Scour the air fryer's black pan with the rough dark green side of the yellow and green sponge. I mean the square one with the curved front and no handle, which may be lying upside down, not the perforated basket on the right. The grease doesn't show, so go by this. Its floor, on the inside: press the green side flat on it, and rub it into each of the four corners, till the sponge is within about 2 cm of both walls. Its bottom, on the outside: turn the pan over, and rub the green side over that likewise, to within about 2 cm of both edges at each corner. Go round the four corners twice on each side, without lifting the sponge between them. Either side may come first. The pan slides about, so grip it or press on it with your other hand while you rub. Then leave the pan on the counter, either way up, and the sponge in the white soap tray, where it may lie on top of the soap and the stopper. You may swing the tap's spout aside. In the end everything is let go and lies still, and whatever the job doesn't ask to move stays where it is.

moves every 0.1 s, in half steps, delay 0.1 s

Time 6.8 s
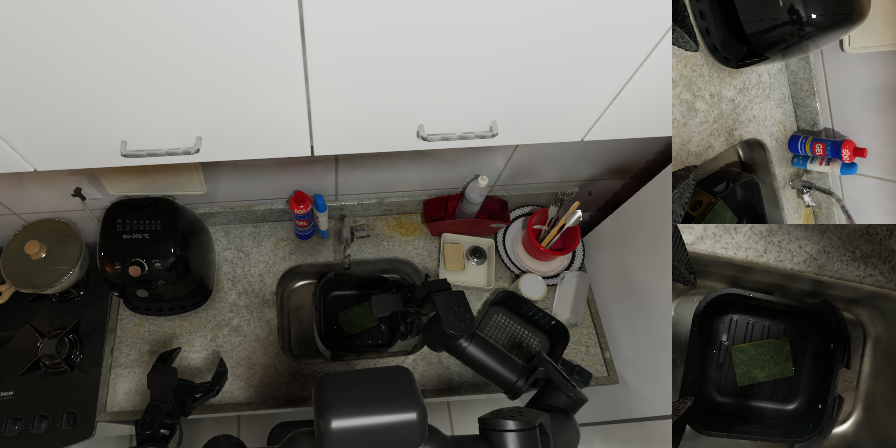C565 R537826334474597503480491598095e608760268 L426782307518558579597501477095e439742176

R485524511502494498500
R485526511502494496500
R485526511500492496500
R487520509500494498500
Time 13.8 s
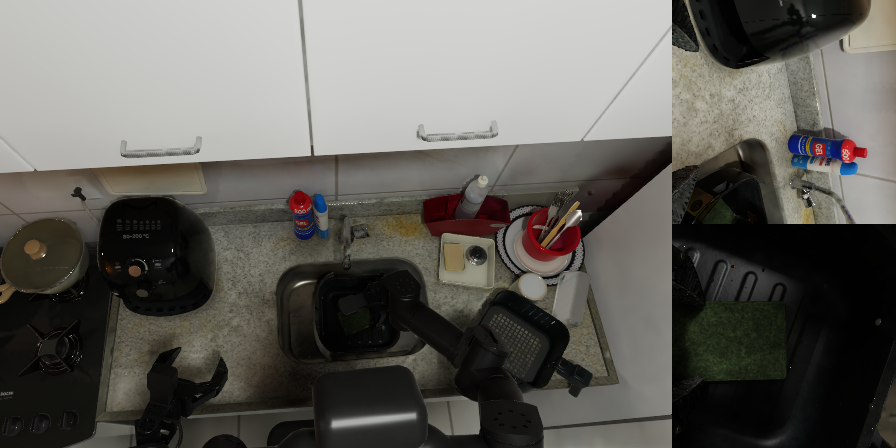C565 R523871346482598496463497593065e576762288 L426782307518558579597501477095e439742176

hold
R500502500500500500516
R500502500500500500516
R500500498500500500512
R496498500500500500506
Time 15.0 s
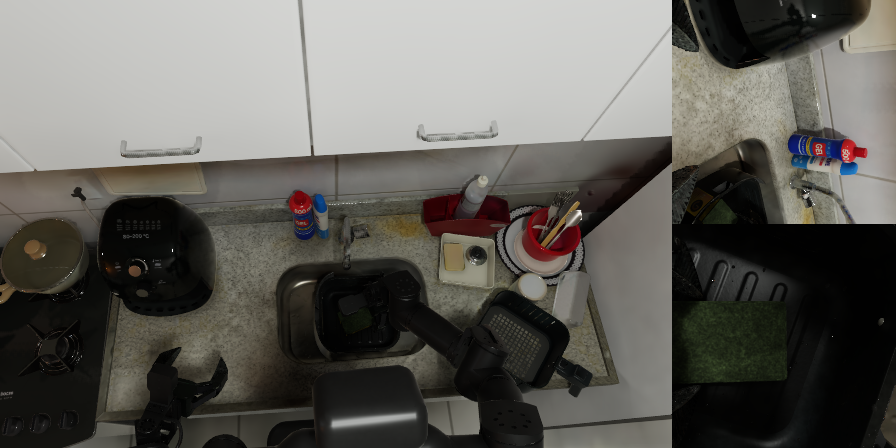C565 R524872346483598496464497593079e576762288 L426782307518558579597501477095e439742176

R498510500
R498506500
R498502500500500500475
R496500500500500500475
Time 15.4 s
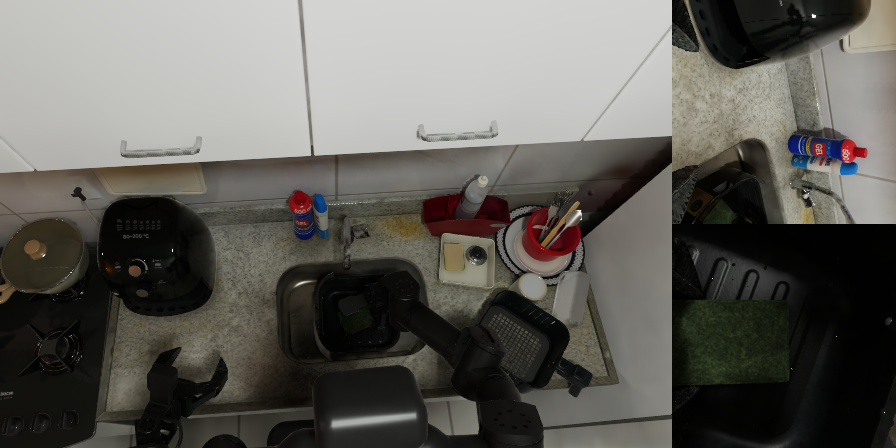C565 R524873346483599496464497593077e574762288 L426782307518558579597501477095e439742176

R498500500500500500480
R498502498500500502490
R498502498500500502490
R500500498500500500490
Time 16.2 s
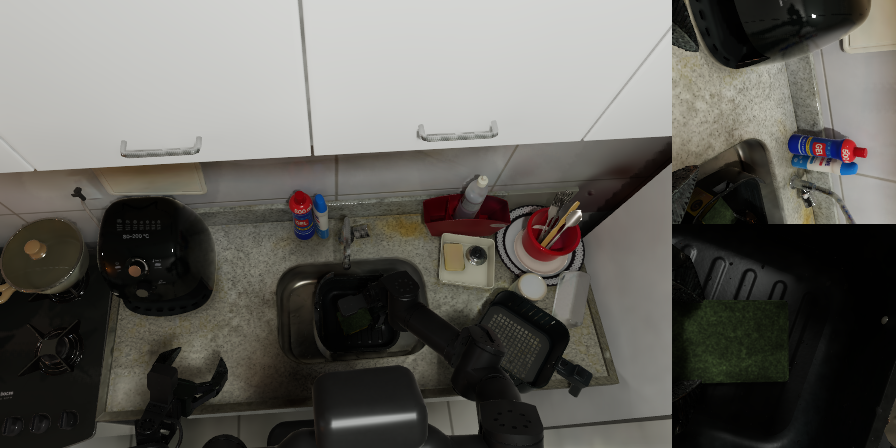C565 R523873346483598496464497593065e575762288 L426782307518558579597501477095e439742176

R502490498
R502478498
R502470502 Le475474490
R500468504500500502490 Le467464488
R500468504 L498506494
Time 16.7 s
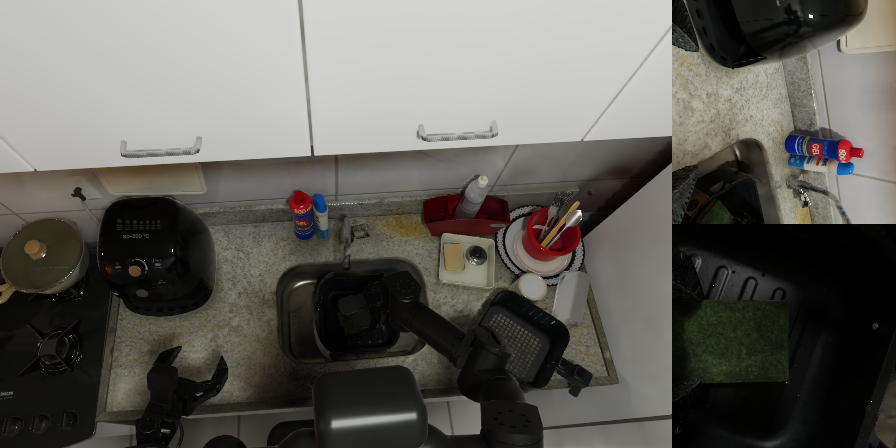C565 R524869346483598496463498593065e578762287 L426781307518557580597501477095e438741175

R502468504 L500502498
R500468504502502502490 Le468466492
R500474504 Le461456490
R502474500502502504490 L498504496
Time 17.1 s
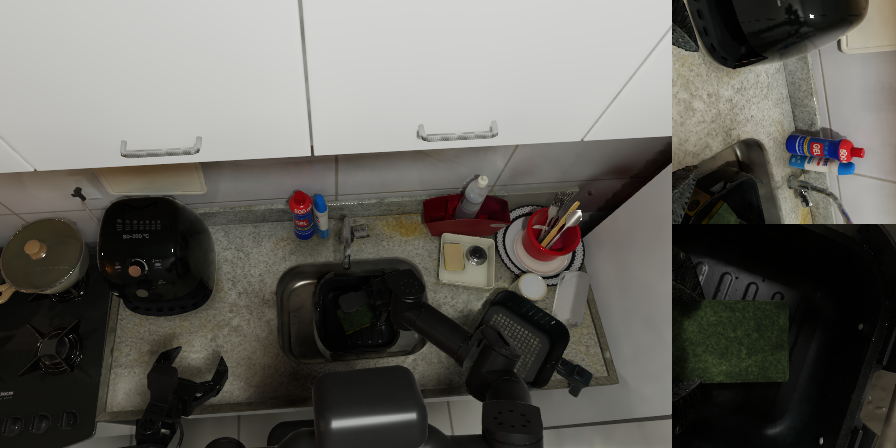C565 R524863346482598496464497593065e582761287 L426781307518558580597501477095e434737174

R506470498500502506490
R508470498500504506490 Le470466496
R508470500502504506490 Le462460496
R506470498502504508490
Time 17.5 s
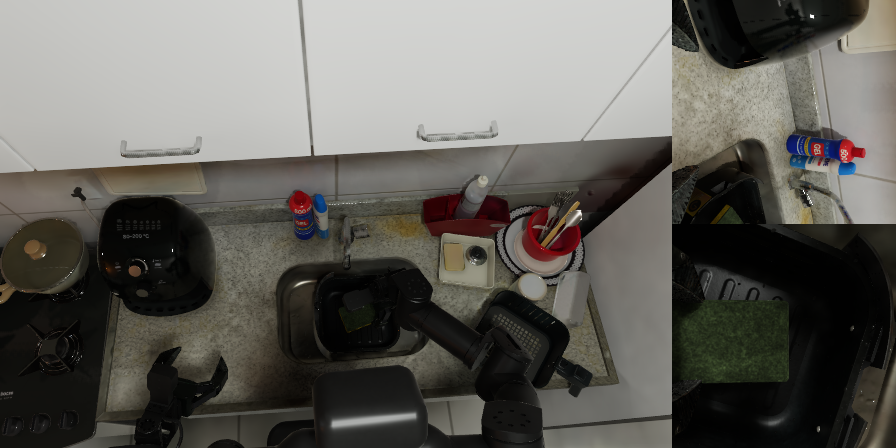C565 R525858345479598496465496594065e587761285 L426781307518558580597501477095e431733173

R508470498500504508490
R508472498500504506490
R508472496502504508490 Le470466500
R508472495501506510490 Le468464500
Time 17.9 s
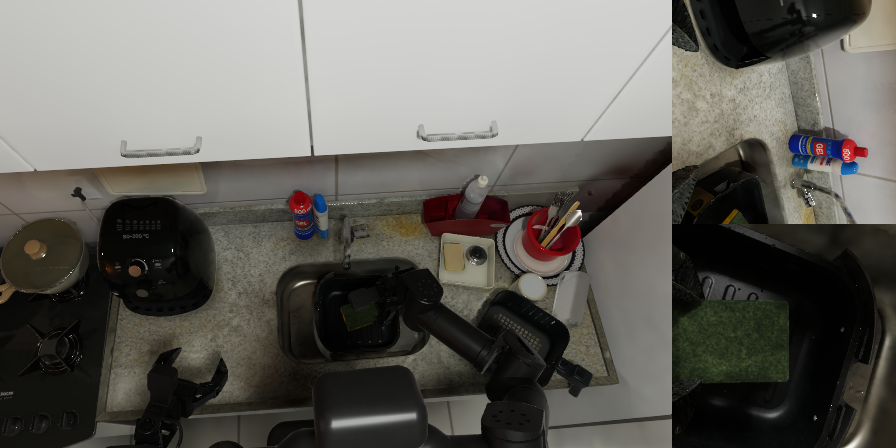C565 R526852344473596497468494594065e593761282 L426781307518558580597501477095e428730173

R512472495499506510490 L500504496
R512472495499506510490
R512470497501506510490
R512472495501506510490 Le478474501
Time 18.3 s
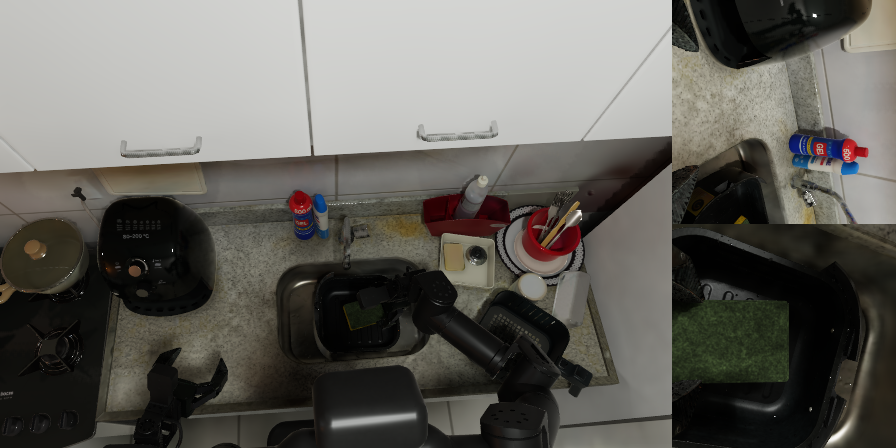C565 R528847343467594498472492596065e599760279 L426782306518558579597501477095e425726172

R510476495501506510490 Le476472503
R510476497499506510490
R510474495497506510490
R510472497497508510490
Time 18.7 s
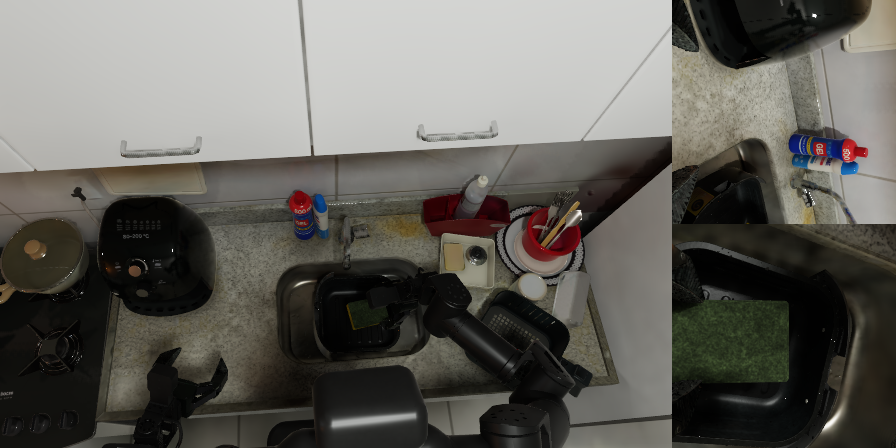C565 R530842342460592499477491597065e604759275 L426782306518558579597501477095e423723173

R510472495499508510490
R510472495499508510490 Le482480503
R510476495498506508490 Le482478503
R508478496496508508490 L508510504496500500493
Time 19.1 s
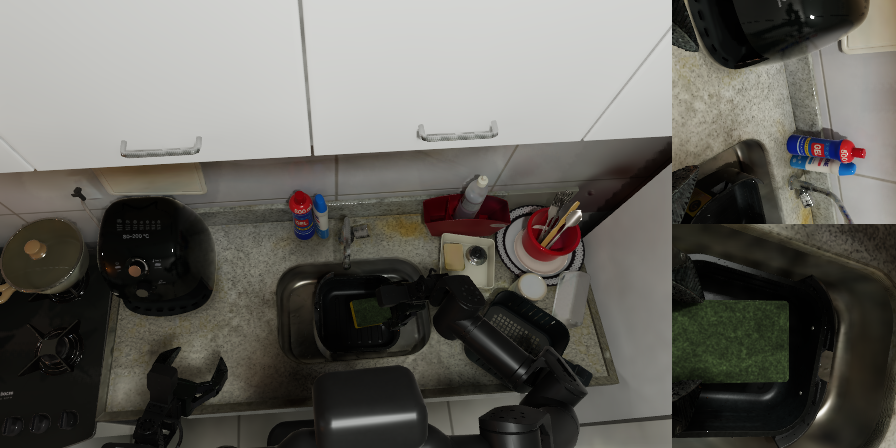C565 R532836340454589500482491598065e608758271 L426781307518558580597501477095e422722173

R506478496494508508490 L513514515494498502493
R506478494492510505490 L521512521494498502494
R506476496492510505490 L525512522494498500500
R504476496494510508490 L523512521494498500500
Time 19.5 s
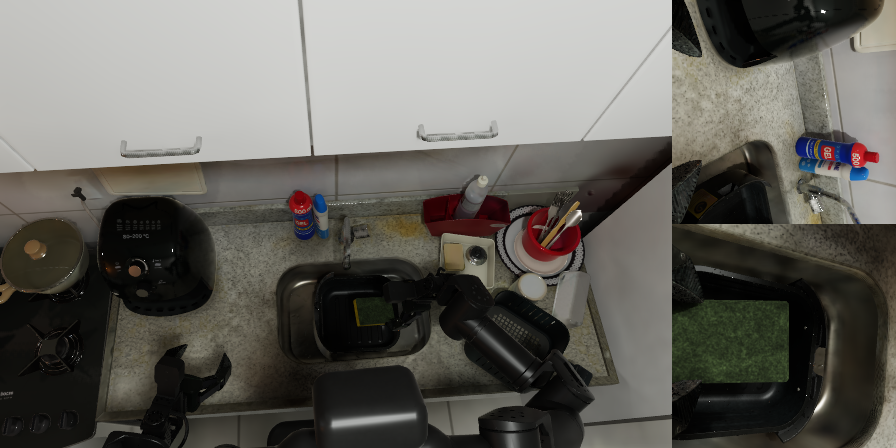C565 R533832339450586498488495599065e611757270 L428785308516562577598501479088e417724177

R504484500496506506490 L517506517e466502524
R502488498494506504490 L517506517498500500500e464498526
R502484498492508504490 L517516513494498500500
R500480498490510505490 L521516517494498502500
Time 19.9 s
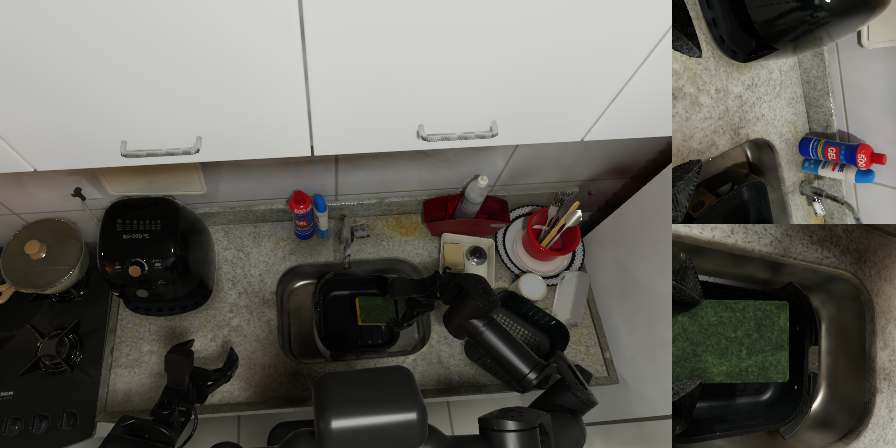C565 R534829338447584497494500600065e612757268 L431787311514565575598500481088e410727182

R500478498490510505490 L521514521494498502500
R500478498490510505490 L521514521494500500500
R498484500494506506490 L513508515
R498486500494506506490 L513510515496498500494
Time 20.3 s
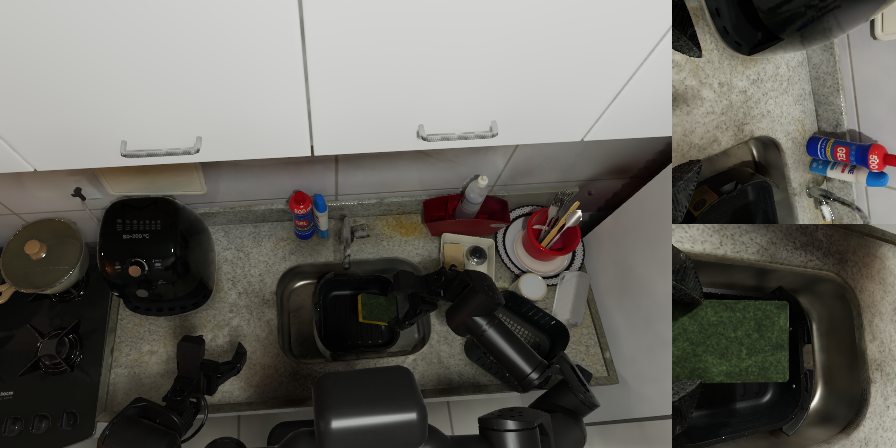C565 R534826337444582494500507600065e612757268 L434791315513568572598500482088e405732190

R498484496492508505490 L515516515494496502494e465508546
R500480496490510505490 L519514521494498502495e463508554
R498480496490510505490 L519516517492498500500
R498480498492510505490 L519516519492498502500
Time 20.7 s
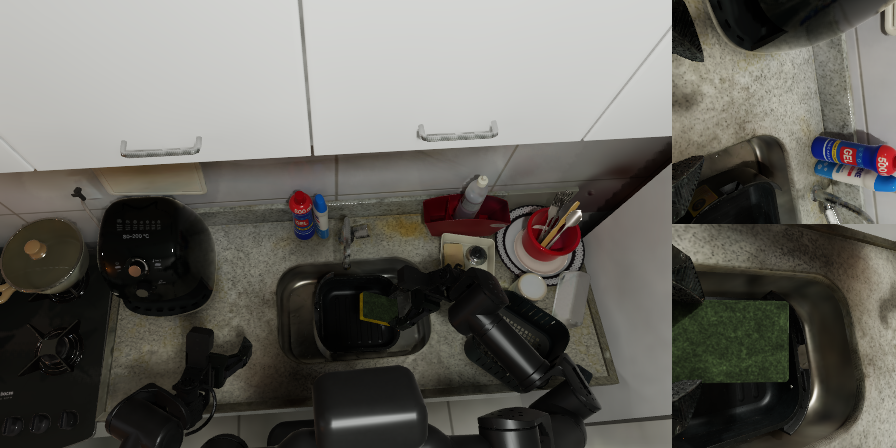C565 R535823336441580492506514599065e612757268 L437794317511572569599500484082e400735198

R498484500494506504490 L513510515
R498484498494506504490 L513510515496500500500
R498482498492508505490 L513516515494498500500
R498478498490510507490 L515518519494496502500
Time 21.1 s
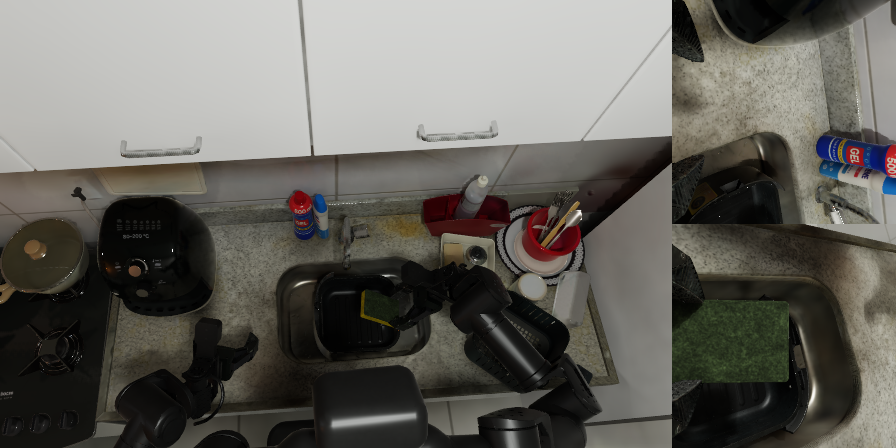C565 R535821335438578491510520597065e612757267 L440796320510575566599500485082e396738207

R498480498490510505490 L519518517492496502500
R498480498490510505490 L519516517492498502500
R498484500494506506490 L509508515
R498486500494506506490 L511510513496498500495
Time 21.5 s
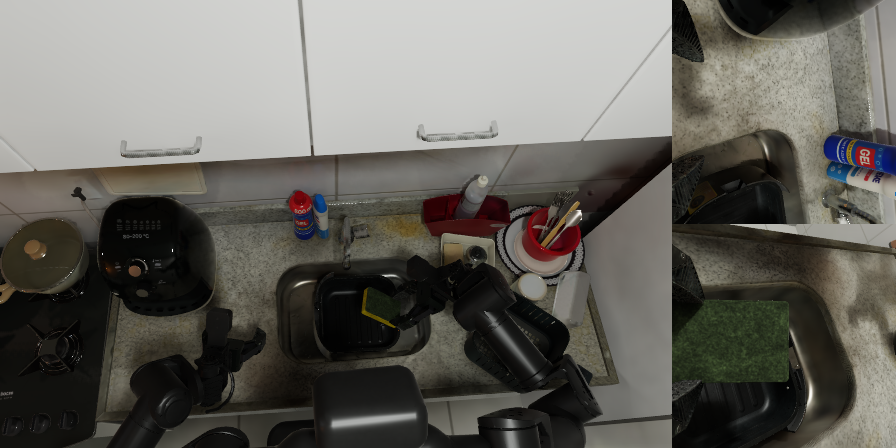C565 R536817334435575489516528595065e612757267 L443800323508578562599500487082e393741217

R498482496492508505490 L513516513494496500495
R500480496490510505490 L517518515494496502500
R498478496490510505490 L517518515492496502500
R498478498490510505490 L519518515492496500500
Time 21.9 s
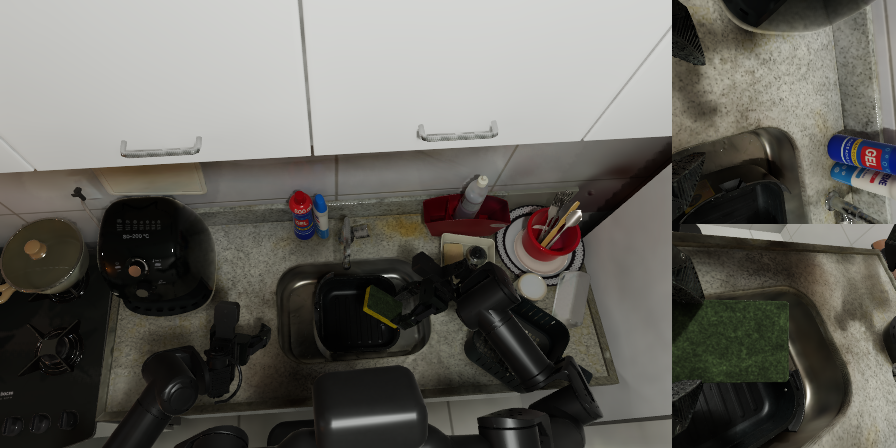C565 R536814333432572488521534592065e612757266 L446803326507581559599500489078e393743224

R498486500496506504490 L507510510
R498486500496506504490 L512512507496498500500
R498484496492508505490 L514518505494496502500
R498478496490510507490 L520522505492496502500
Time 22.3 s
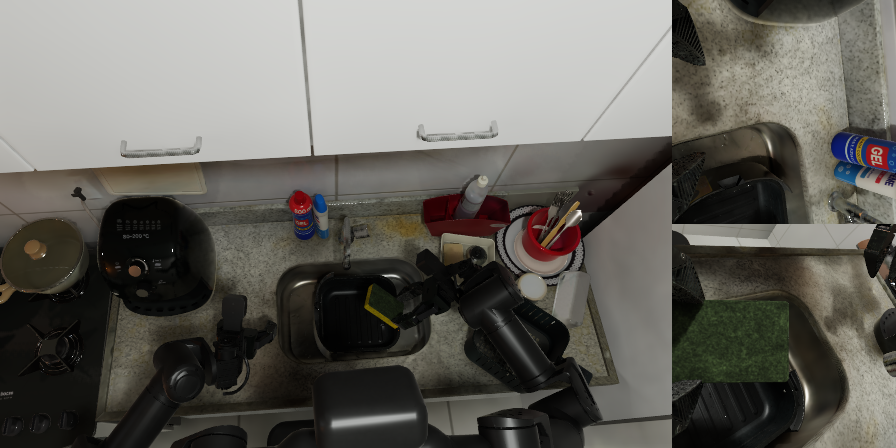C565 R537812332430570488524540588065e612758266 L449805328506582556599500490078e394747230

R500478496490510507490 L522520505492496500500
R500478496490510505490 L520520507492496500500
R498486500494506504490 L510514505
R496486500494506506490 L512514503496498500500
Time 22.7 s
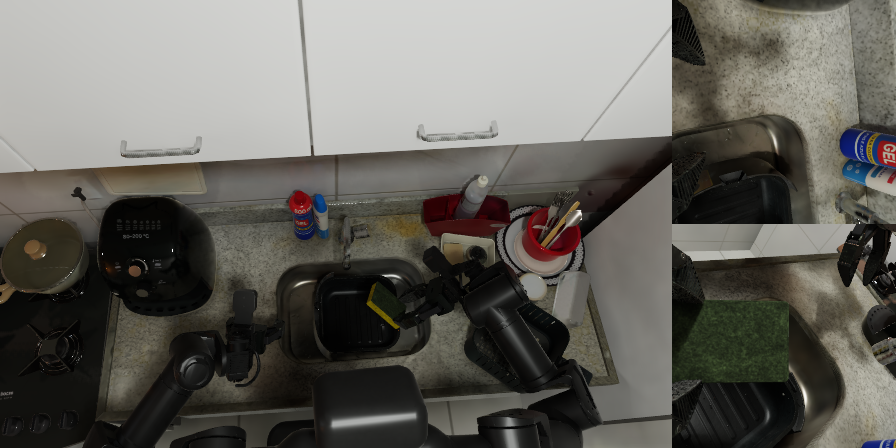C565 R537808331426567488529547583065e612758265 L453809329505585553600500491078e398752236

R498482498492508505490 L514518501494496502500
R500480498490510505490 L520522501492496502500
R498478496490510505490 L522522503492496500500
R500480496490510507490 L520522503492496500500
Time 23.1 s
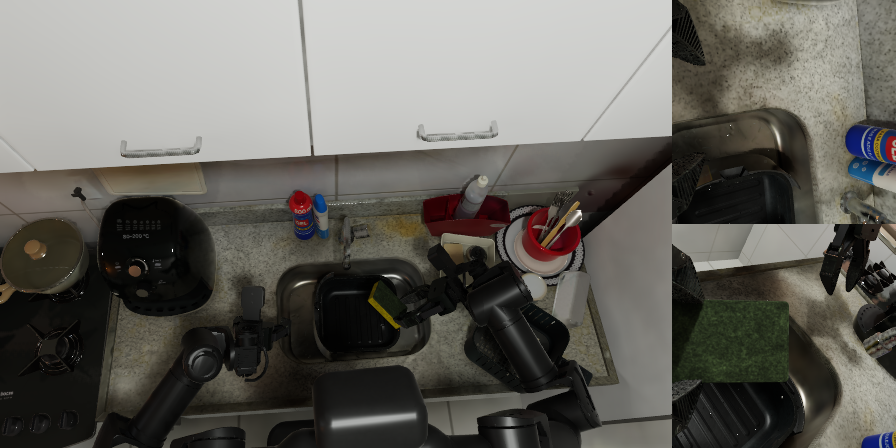C565 R537805330424564488532554578065e611759265 L457812330504587550600500493078e402756240

R498486498494506506490 L510516499494496500500
R498486498494506504490 L510514501494496500493
R498482496492508505490 L514518501494496502493
R500478498490510505490 L520522501492496502495
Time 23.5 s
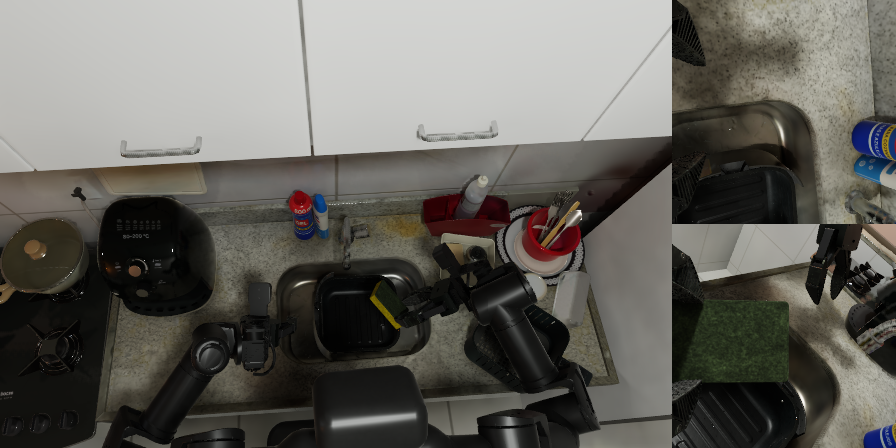C565 R538803329421560488534559573065e611759264 L461815331503588547600499494075e405759243

R500480496490510505490 L520524499492496502500
R498478498490508507490 L518522501492496500500e513506523
R498486500494506506490 L510516499494496500500e501498516
R500486500494506504490 L508516500494496502500
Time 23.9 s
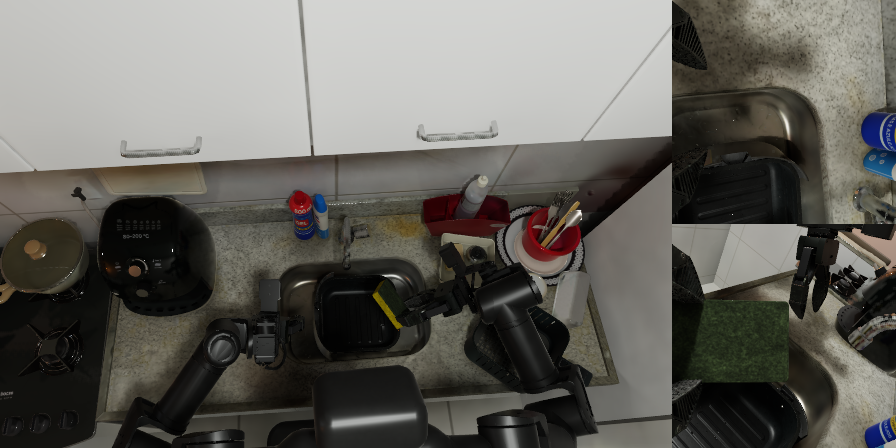C565 R538799328418557488536566566065e610760264 L465818332503590543600499496071e410762247

R500482498492508505490 L510520501494496502500
R500478498492510505490 L518522501492496502500
R498480496490510505490 L516524501492496502500
R498480496490510507490 L520522501492496500500
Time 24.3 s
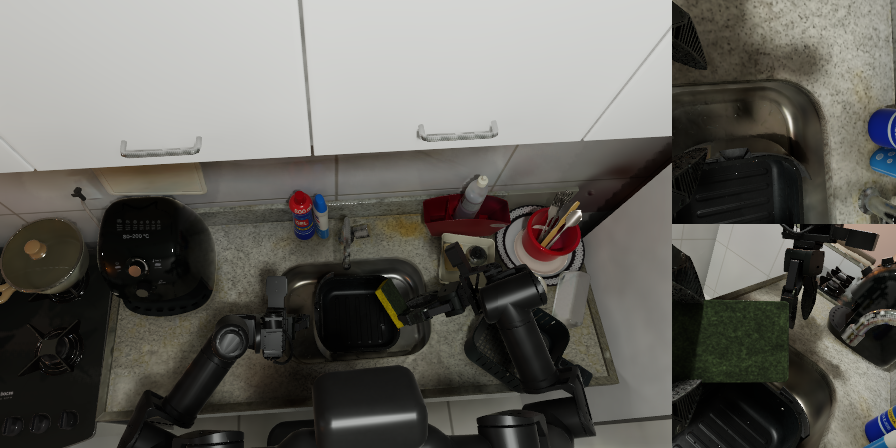C565 R539797328416554490538571560065e609761264 L469821333502592540600499497071e412763251

R498486498494506506490 L508516496494496502500e499496516
R500486498494506504490 L510516497494496502495e499494520
R498482496492508505490 L508522500492496504495
R512480503490512503490 L514524501492496502500
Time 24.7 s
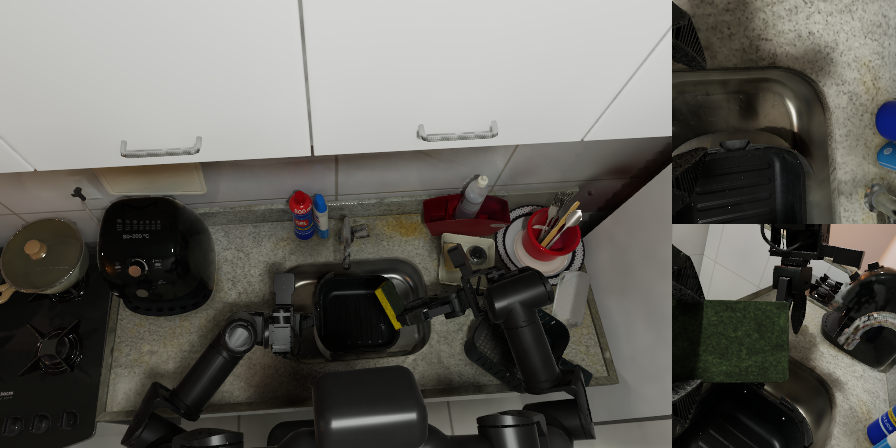C565 R537794326414550491538576553065e610760263 L473824334501593537600499498070e415764255

R512480503490512503490 L518522501492494500500
R514482503490512503490 L516524499492494502500
R508488502494506502490 L508516498494496502500e501496518
R508492500494506502490 L508516498494496502500e499492520
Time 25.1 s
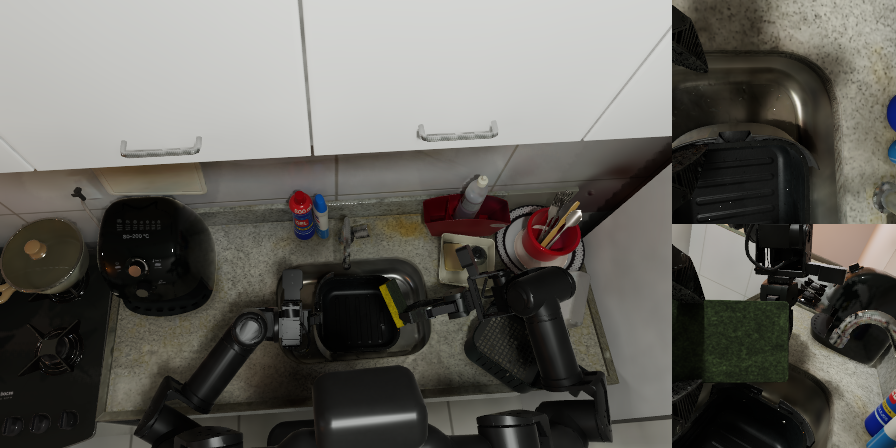C565 R539790326412547493539580545065e616756263 L477828335501595533600499500067e419766259

R504484498492508504490 L506520500494496502500
R506484498490510503490 L512522499492496502500
R508488498492508504490 L512520499492496502500
R506490498492508504490 L510518499494496502500
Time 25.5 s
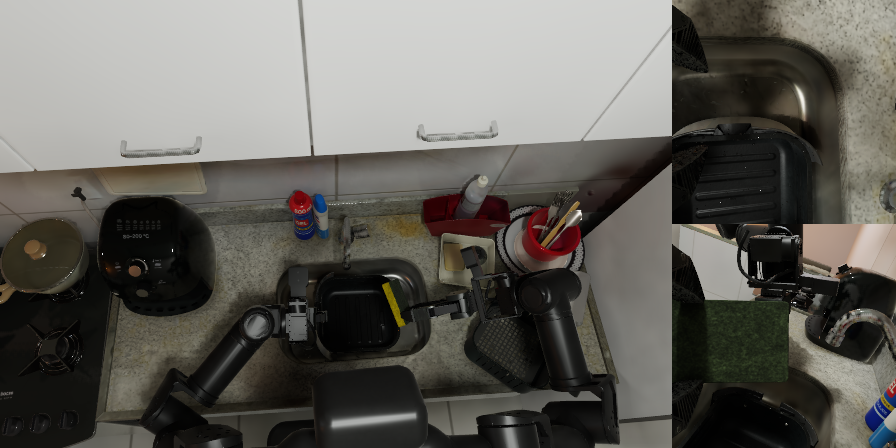C565 R539787325410544495539584538065e618754262 L480831336500596530600499501067e421765262

R504490498492508504490 L508518496494496502500e503494518
R504492498494506504490e518482495 L504516496494496502500e497490518
R504492498496504502490e524476495 L500514498494496502500
R506496496494504500490 L498514498496496502500
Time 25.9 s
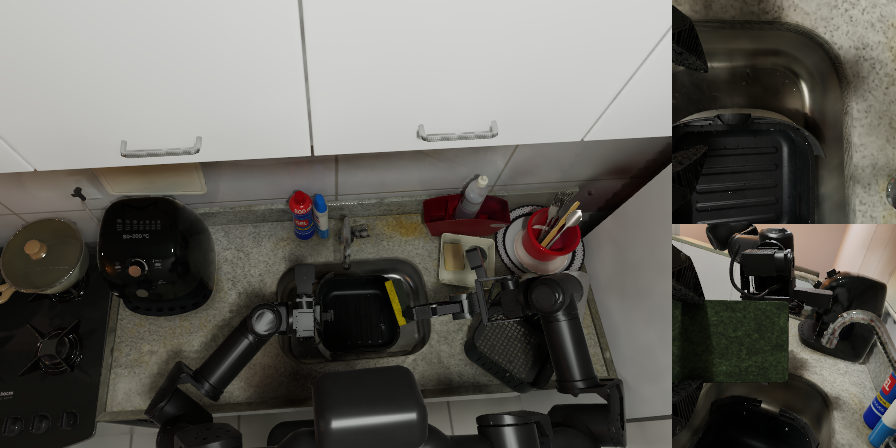C565 R539785324409541498538586532065e620752261 L483833337500596527600499502067e423765266

R504496498494504502490 L502514496496496502500
R502494500496504502490e522476495 L502514496496496502500
R502492500496504502490e530466496 L502512496494496502500e497492514
R506500494 L500512496496496502500e493488516
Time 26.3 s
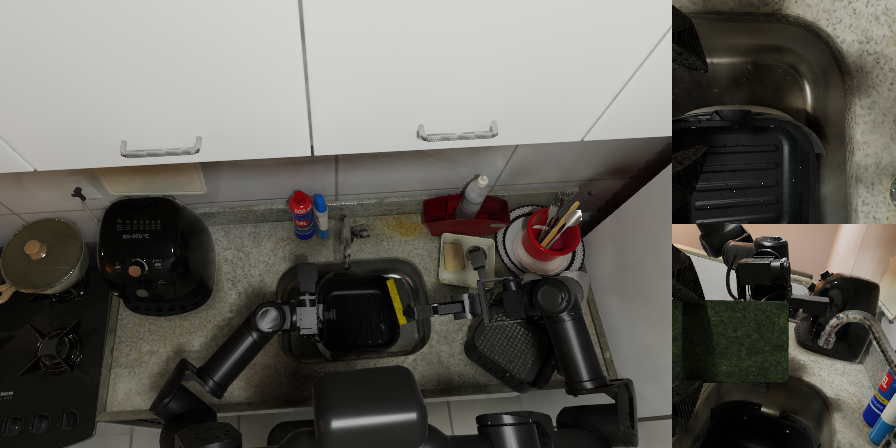C565 R540783324408540499538588528065e624748260 L486834337500597525600499503067e425765267

R502500496496502500490 L494510498
R500494498e522470497 L492512496496496502500
R502494500496504502490e528462498 L496512496494496502500
R506498494 L500512496496496502500
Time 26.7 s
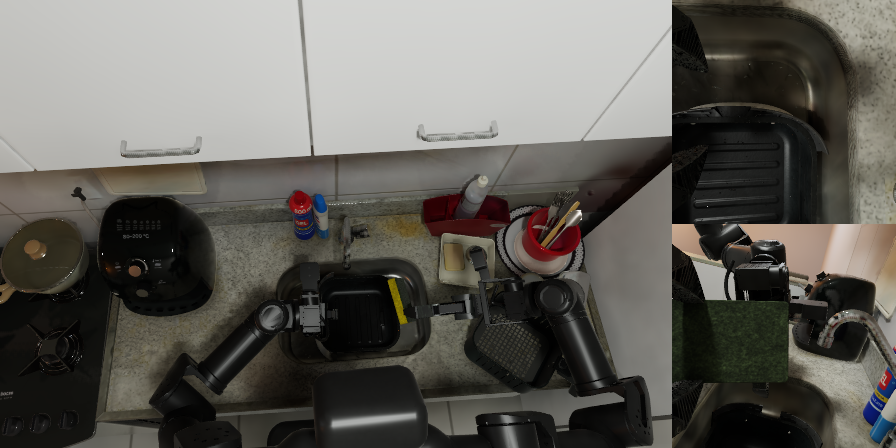C565 R540782324408539500537589525065e627744260 L487836337500597524600499504067e424764270

R502498496496502500490 L500512496e497492512
R500494498498504502490 L498512496496496502500e493488514
R500496498498504502490e516474497 L494512498496496504500
R500494498496502502490e518470499 L494512498496496502500
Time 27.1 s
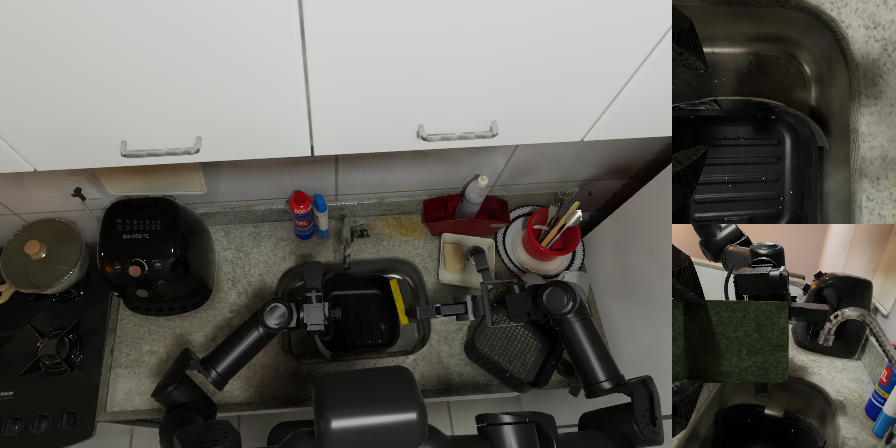C565 R540782324408538501537590522065e630741259 L488837338500597523600499504067e425763272

R502498494 L496512494
R502496502 L494508494
R502498504 L494506494e496494506
R500498504 L492506494e496494506
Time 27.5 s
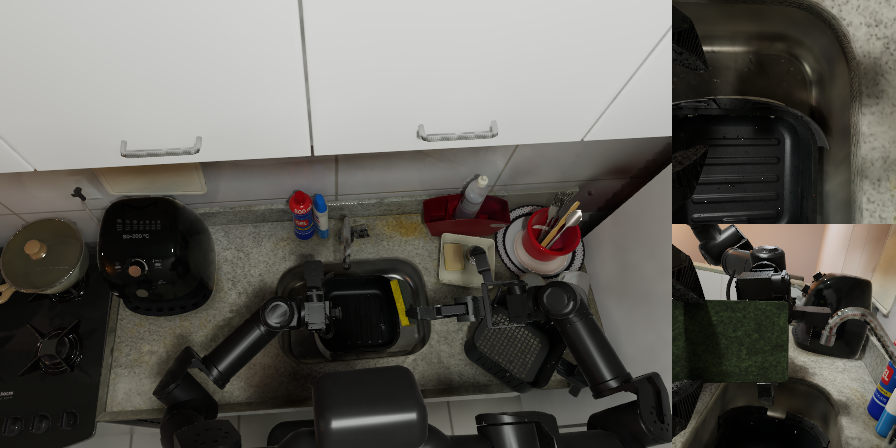C565 R540781323408538500537590520065e632737259 L489838338500598522600499505067e426763273

L488506495
L488506495
L492506494
L494504496
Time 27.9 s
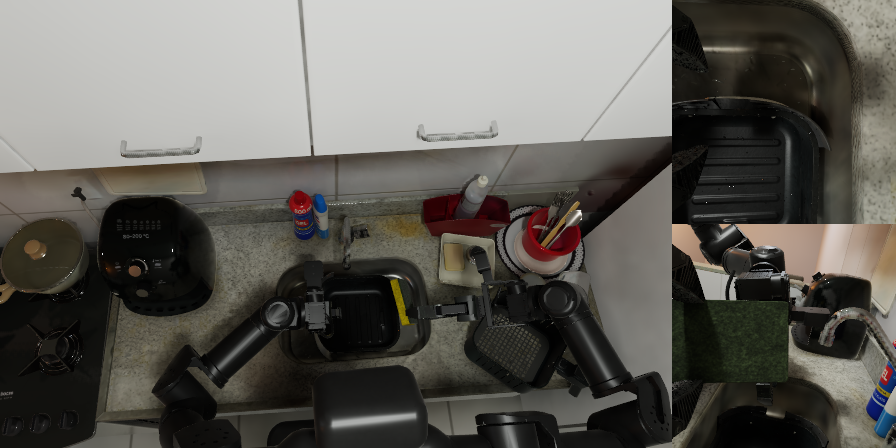C565 R541781323408538501537590521065e632737259 L489838338499598522600500505067e425762274

L498502496
hold
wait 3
L500512504498500500493
L500524506498500502493
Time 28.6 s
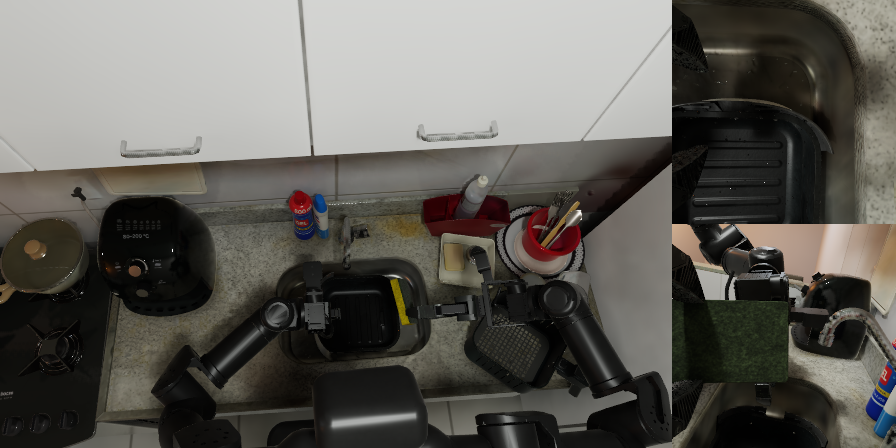C565 R540781323408538501537590521065e632737259 L488839337499598521600500506066e425762273

L499528510500500502494
L504526508
L502528508
L504516506
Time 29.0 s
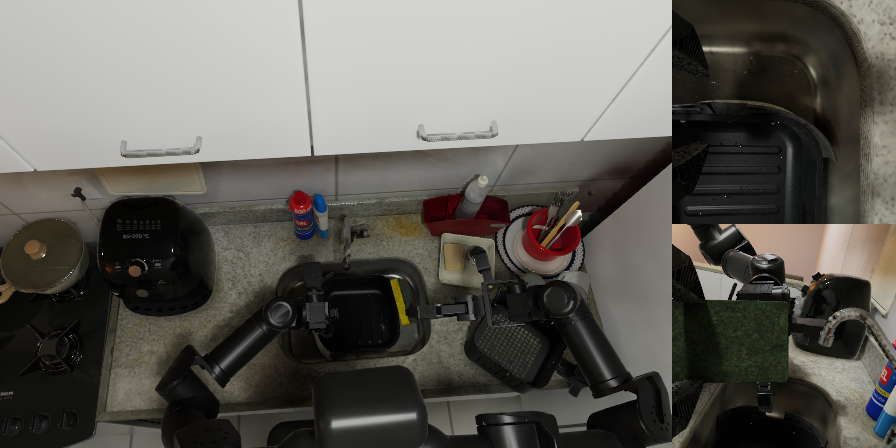C565 R540781323408538501537590521065e632737259 L488844338498598520600501506060e427762274

L502516506
L503522510
L502526508
L502524508
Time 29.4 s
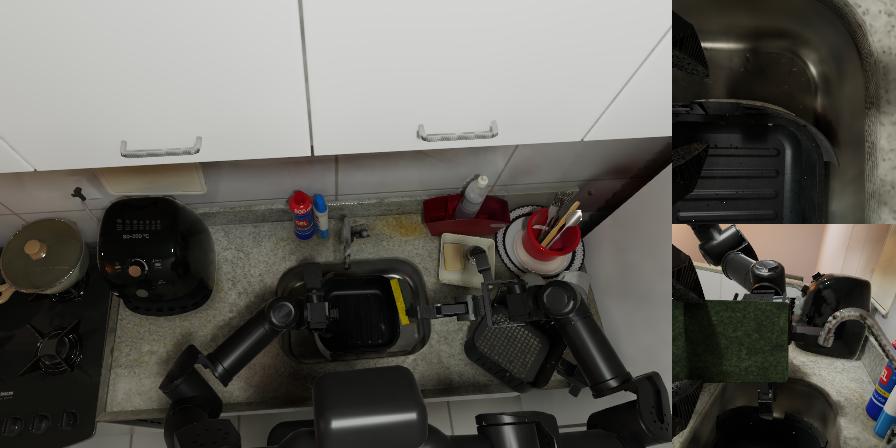C565 R540781323408538501537590521065e632737259 L487849339498598520600501506060e428763275

L502522508
L504512506
L504510506500498500494
L504512508500498500494
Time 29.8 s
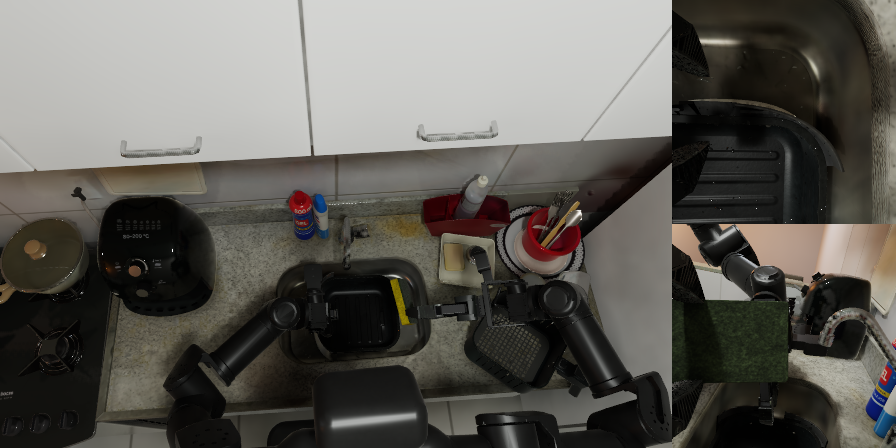C565 R540781323408538501537590521065e632737259 L487853340498598520600501507060e430763276

L502516506
L504514506
L504512506
L504510506
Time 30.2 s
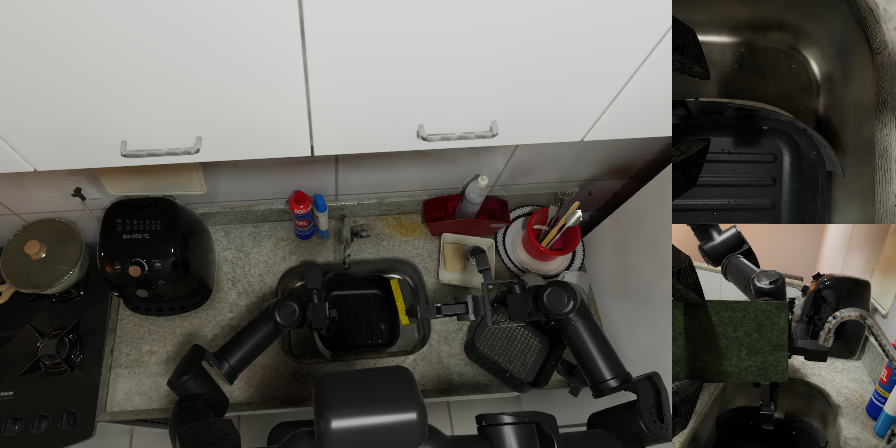C565 R540781323408538501537590521065e632737259 L487856341497598520600501507055e431763276

L502510506
L502506504
L504504504
L504506504
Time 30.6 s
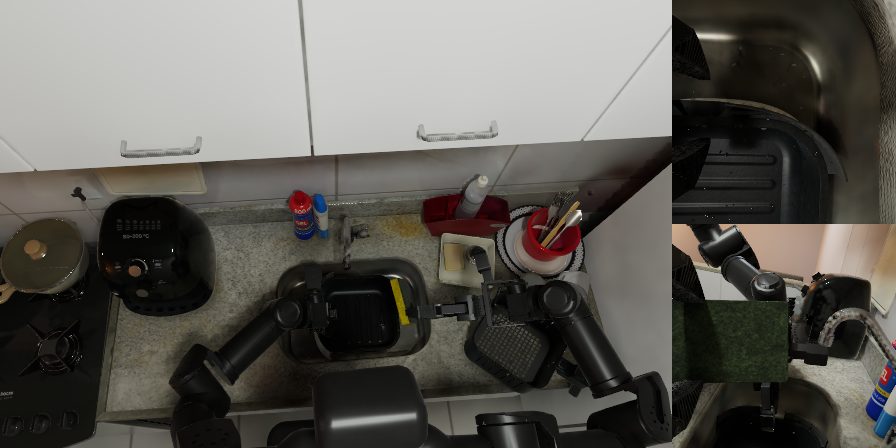C565 R540781323408538501537590521065e632737259 L487858341497598520600501507055e432763277

L504508504
L504508506
L504508506
L504508506
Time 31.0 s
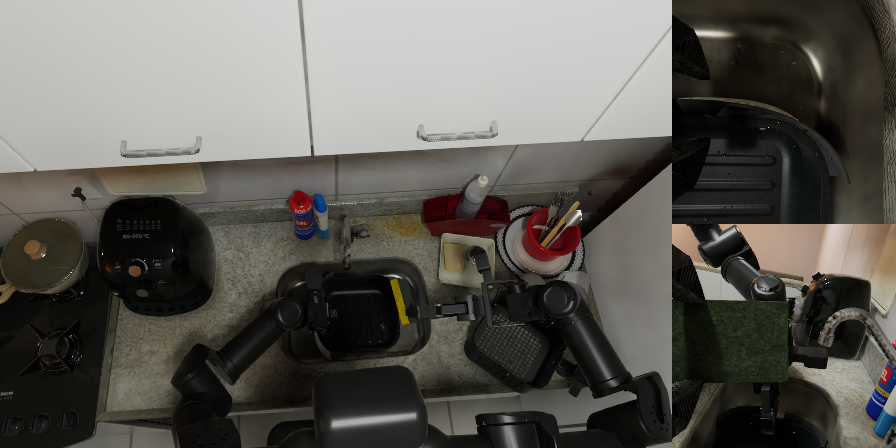C565 R540781323408538501537590521065e632737259 L487859342497598520600501507055e433763277

L502508504
L504508504
L504508506
L504506506
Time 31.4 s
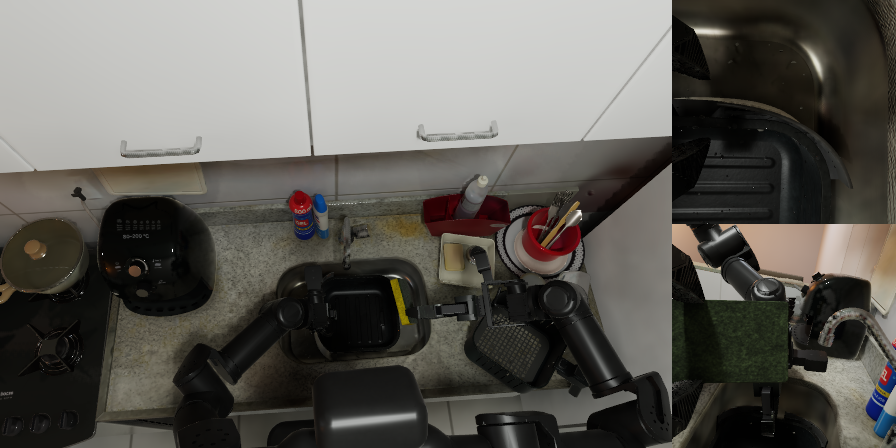C565 R540781323408538501537590521065e632737259 L487861342497598520600501507055e434763277

L502502504500502498460
L504500504500502498460
L500498504500500500460
L500498502500500500472
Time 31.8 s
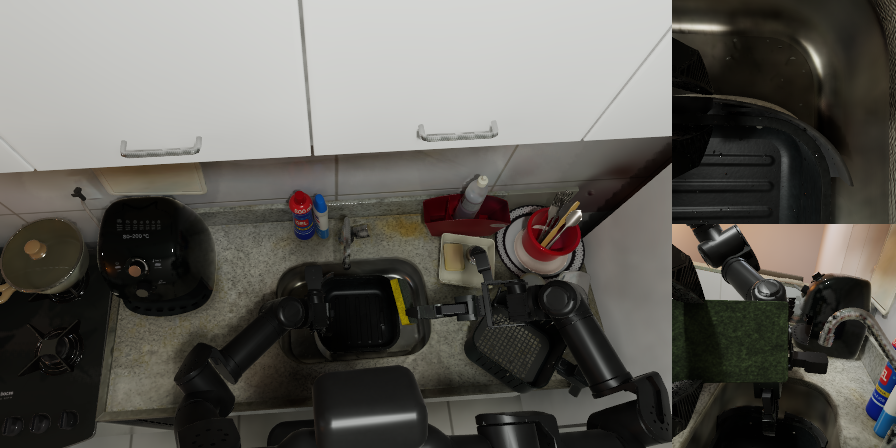C565 R540781323408538501537590521065e632737259 L488862342499598520600500507027e434763278

L500498502500500500474
L500500502500500500474
L500500502500500500474
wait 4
L500482500502500496490
L498466498502500492490
